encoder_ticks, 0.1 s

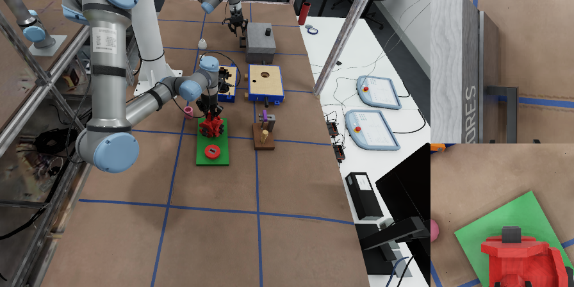R joints 39 -91 123 -84 117 -6, 354 -379 131, 1 0 -100, 92 -40 1, 29. L joints -47 -96 -107 -111 -110 31, 503 420 116, 24 0 -97, -97 -2 -24, 42. Camera 421 -1147 986, -3 58 -82, 100 6 1
2487,1014,3443,1089,3375,1983,29,1513,950,831,787,792,2400,42

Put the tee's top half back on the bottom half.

2483,1013,3433,1100,3373,1986,0,1513,950,831,787,792,2400,42
